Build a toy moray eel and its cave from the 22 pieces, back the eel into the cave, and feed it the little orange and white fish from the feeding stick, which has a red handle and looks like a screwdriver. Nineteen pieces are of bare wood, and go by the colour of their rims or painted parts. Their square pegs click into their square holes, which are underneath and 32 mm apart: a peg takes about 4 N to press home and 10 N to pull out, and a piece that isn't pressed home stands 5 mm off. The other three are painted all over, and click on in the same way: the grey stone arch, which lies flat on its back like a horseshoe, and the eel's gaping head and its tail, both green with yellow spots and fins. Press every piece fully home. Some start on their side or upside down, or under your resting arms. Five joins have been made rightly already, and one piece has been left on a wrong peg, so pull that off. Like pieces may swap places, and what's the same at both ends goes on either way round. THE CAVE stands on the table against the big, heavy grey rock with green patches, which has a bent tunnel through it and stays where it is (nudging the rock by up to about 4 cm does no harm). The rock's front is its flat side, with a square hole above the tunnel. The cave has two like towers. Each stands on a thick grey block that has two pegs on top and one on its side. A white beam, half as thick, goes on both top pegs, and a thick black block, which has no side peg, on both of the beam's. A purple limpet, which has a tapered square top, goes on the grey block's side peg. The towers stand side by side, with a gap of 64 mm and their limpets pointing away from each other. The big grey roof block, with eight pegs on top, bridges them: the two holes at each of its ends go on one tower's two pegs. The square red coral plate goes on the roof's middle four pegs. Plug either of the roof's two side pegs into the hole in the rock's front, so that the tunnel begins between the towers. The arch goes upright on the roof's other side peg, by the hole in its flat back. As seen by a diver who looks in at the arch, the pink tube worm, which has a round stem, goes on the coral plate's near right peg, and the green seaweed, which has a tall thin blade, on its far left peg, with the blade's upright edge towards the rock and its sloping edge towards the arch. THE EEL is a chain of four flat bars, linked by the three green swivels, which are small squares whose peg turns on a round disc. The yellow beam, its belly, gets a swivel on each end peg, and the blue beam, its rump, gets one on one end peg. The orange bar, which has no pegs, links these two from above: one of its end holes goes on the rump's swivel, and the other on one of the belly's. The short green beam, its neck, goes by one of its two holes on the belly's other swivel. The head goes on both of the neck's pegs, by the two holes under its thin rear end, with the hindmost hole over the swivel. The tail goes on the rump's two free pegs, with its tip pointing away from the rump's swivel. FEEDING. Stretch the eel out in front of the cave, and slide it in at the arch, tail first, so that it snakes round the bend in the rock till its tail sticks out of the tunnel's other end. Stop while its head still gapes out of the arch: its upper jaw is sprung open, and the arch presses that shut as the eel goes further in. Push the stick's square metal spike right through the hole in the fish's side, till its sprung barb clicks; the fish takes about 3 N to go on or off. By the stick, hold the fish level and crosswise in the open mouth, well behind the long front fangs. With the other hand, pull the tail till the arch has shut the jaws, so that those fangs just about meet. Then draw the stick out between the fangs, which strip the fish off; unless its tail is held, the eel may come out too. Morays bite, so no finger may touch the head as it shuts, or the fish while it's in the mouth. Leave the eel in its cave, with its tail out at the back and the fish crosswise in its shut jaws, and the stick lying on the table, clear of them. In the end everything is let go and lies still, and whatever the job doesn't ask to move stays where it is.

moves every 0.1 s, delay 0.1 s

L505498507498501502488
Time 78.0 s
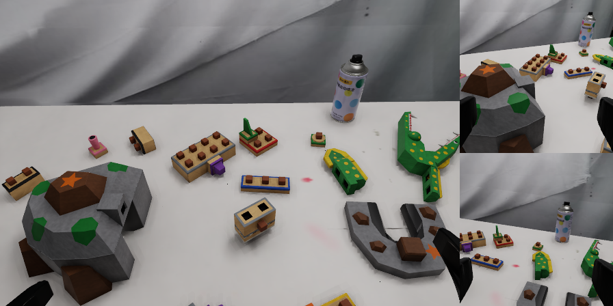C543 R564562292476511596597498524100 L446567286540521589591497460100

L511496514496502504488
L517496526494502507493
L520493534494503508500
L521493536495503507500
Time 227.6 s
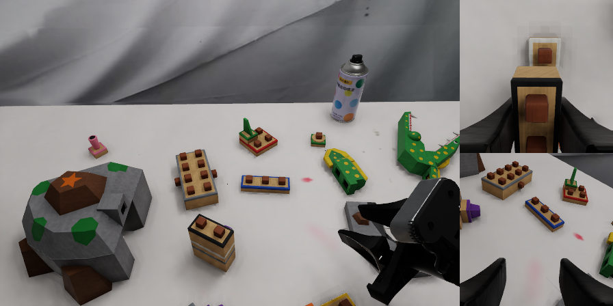C543 R543589311441546566569487571044 L380600320499600502587502450031

L510503507
L508503505
L505505504
L503507503
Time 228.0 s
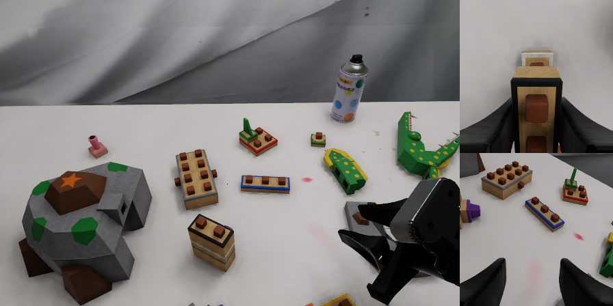C543 R543589311441546566569487571044 L383601322498600502586503449031

L502509502
L501508501
L501505501
L501502502
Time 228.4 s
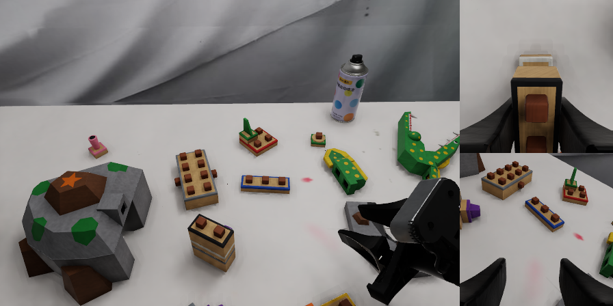C543 R543589311441546566569487571044 L384604322498600502586503449031

L501500502
hold
hold
L501500502
L501500501
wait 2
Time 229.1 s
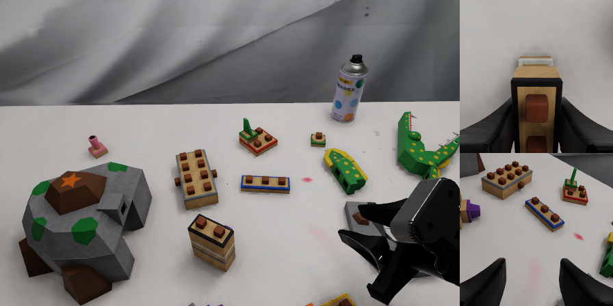C543 R543589311441546566569487571044 L384604322499600503586502450031

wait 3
L499501500500499499490
L499502500
L499502500
L499502500
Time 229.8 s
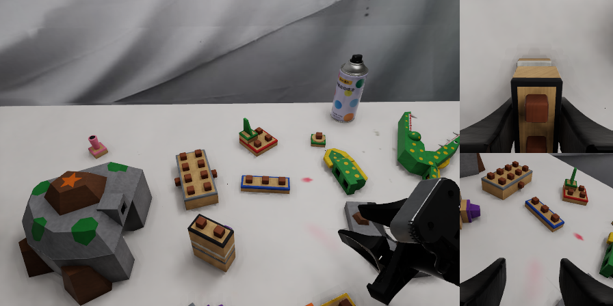C543 R543589311441546566569487571044 L384604323500600503587502450031

L498502500
L498502500
L498502500
L499503499
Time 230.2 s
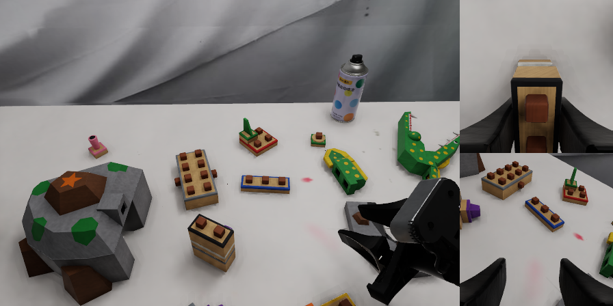C543 R543589311441546566569487571044 L384605323500600503587502450031

L498503499
L498504499
L499505499
L499506499
L499507499
L498506499
L498506499
L498506499
L499506499
L499506499
L499506499
L499506499
L499506499
L499506499
L499506499
L499506499
L499506499
L499506499
L499501499
L499497499
L499494499
L500492499
L500492499
L499493500
L499492499
L499492499
L499493499
L499493499
L499493500
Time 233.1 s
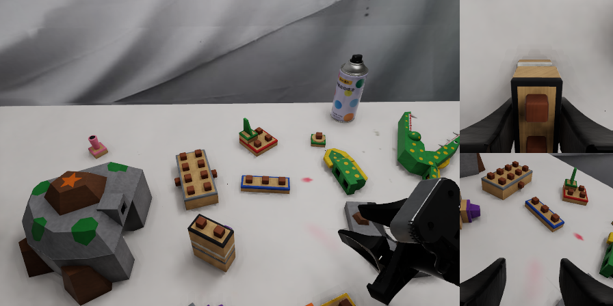C543 R543589311441546566569487571044 L384605323500600503587502450031

L499495501
L498497501
L499499501
hold
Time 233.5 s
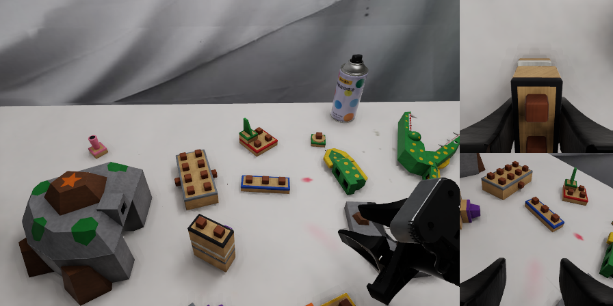C543 R543589311441546566569487571044 L384603323500600503587502451031

hold
L498502500
L497505499
L497505499
L498504500
L500504499
L500504499
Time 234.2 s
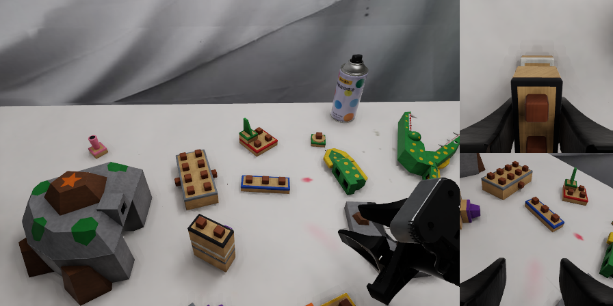C543 R543589311441546566569487571044 L383603322500600503587502451031

L500504499
L500504499
L501504499
L501504500
L501504499
L501503499
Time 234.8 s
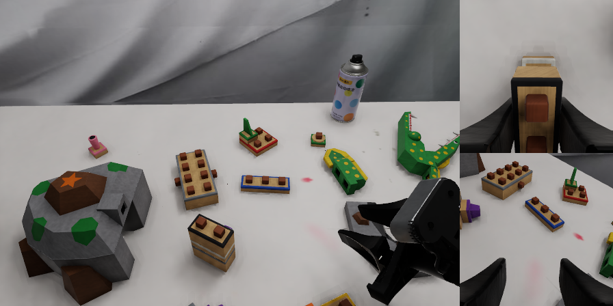C543 R543589311441546566569487571044 L383604323499600503587502451031

L501502499
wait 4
L502499501
L503498502
L502498502
L502498501
L502498502
L501498502
L501498502
L501498502
L501498502
L501498502
